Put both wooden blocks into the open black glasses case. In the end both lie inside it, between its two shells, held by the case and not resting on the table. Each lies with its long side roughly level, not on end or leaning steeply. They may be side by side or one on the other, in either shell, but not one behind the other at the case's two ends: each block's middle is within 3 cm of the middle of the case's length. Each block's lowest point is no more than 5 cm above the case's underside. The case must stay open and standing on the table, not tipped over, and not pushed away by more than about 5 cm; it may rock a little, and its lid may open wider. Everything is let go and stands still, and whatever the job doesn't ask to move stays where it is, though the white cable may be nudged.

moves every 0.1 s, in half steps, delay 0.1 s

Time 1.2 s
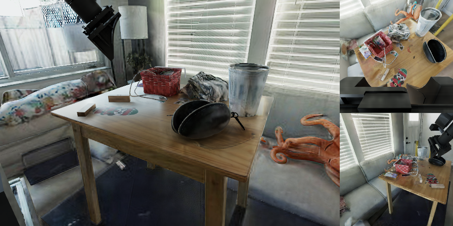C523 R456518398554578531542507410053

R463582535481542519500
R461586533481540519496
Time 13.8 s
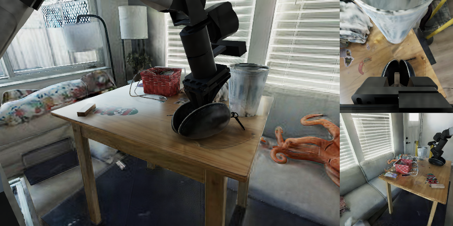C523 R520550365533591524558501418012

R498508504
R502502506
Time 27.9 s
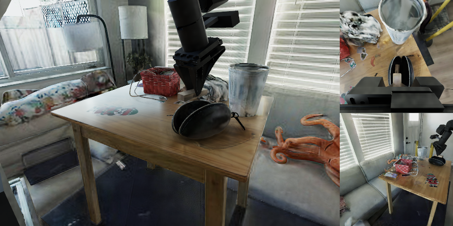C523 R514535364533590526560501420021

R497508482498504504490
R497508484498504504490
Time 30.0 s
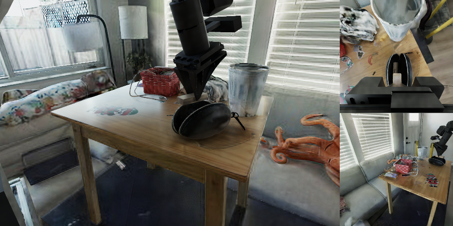C523 R514537362531592524559501419021

R517522513502498496490
R519520514502496494490
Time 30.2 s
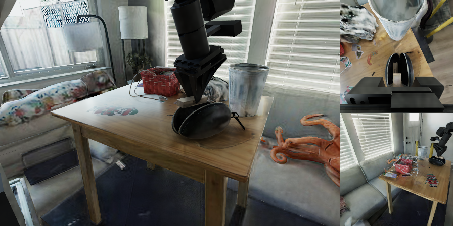C523 R514539362530592524559502419021

R519518514502496494490
R519518516502496494490
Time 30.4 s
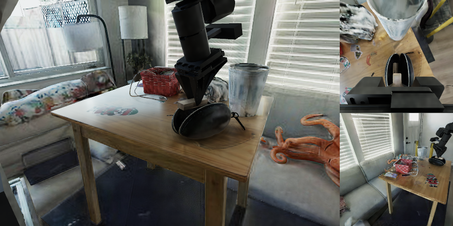C523 R514540362530592524558502419021

R521518516502496494490
R521518516502498494490
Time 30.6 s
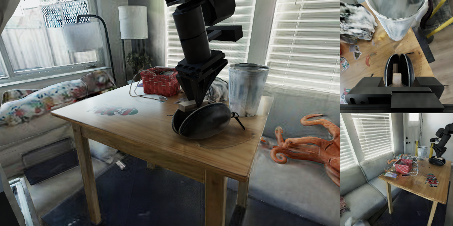C523 R515542362531592524558501419021

R521520514
R521520514
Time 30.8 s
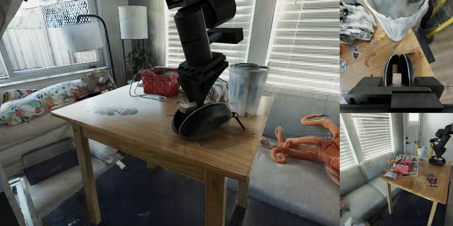C523 R515543362531592524558501419021

R519520516
R519520516
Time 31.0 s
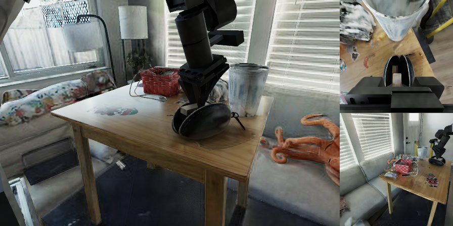C523 R516544363531592524558501419021

R519520516
R519520516
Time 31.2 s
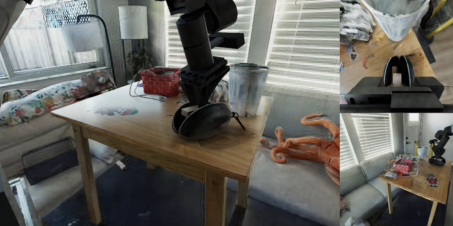C523 R517546363531592524558501419021

R519520516
R519518518
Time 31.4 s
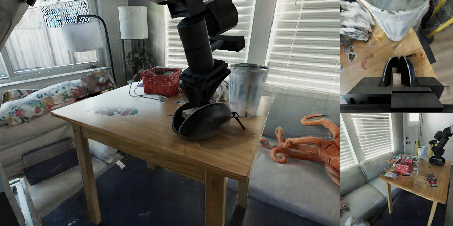C523 R517547363530592524558501419021

R519518518502498494490
R517514517
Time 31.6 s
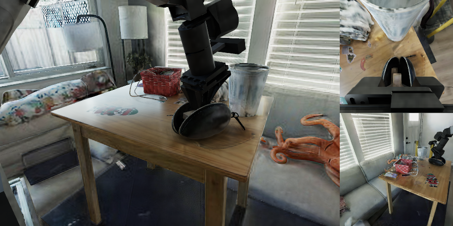C523 R518549363531592524558501419021

R515516515
R513518515
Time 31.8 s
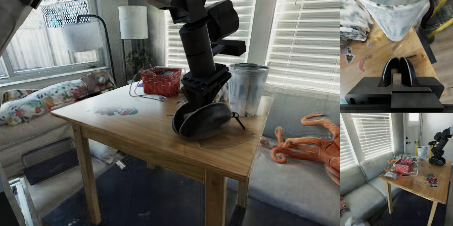C523 R518549364531592524558501419021

R511522515
R500500500500500500490
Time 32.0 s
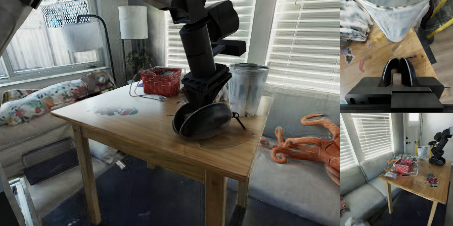C523 R519549364531592524558501419021

R500500500
hold
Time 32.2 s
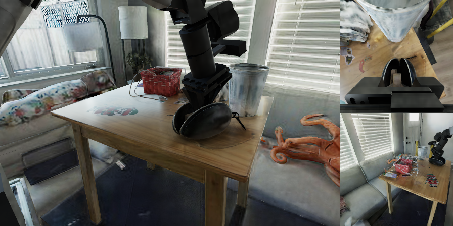C523 R519549364532592524558501419021

hold
R498500502500500500514
R498500502500500500511
R498500502500500500511
